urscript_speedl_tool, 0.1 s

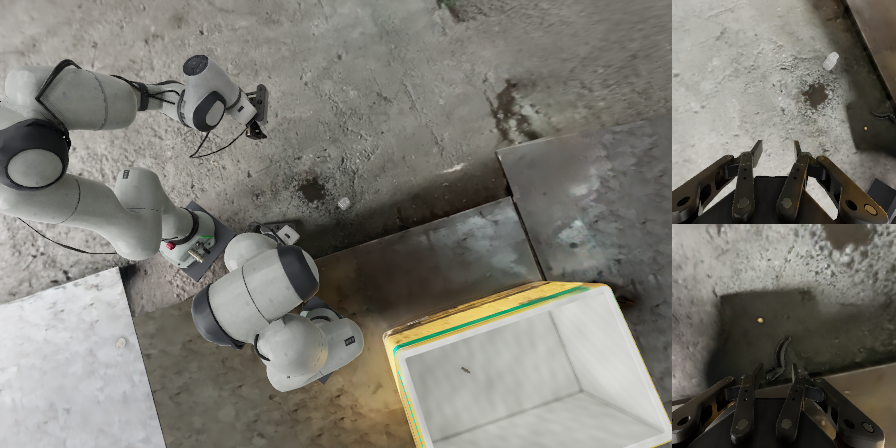R -208 1195 71, -1 100 0, 100 1 8, 49. L -260 999 506, 25 97 -1, -3 0 -100, 54. Camera 1274, 0 99 16, 100 0 0

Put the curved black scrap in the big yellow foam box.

speedl(in_tool([0.000, 0.000, 0.000, 0.00, 0.00, 0.00]), a=5) # right
rq_move(114) # right
speedl(in_tool([0.000, 0.000, 0.000, 0.00, 0.00, 0.00]), a=5) # left
rq_move(99) # left
